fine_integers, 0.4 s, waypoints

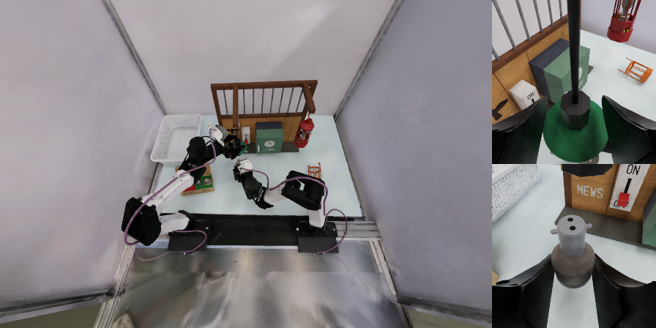R 292 64 132, 93 36 -1, 36 -93 1, 40. L 319 62 302, 59 -81 1, -81 -59 -1, 65. Camera -180 7 961, 50 2 -86, 1 -100 -2
29222,6447,13185,-20349,-3961,-20149,3954,31903,6167,30210,16451,-8465,16633,6474

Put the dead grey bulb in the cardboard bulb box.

21239,4858,17685,-19420,-5110,-19013,0,27848,11123,30210,16420,-8510,16463,4596
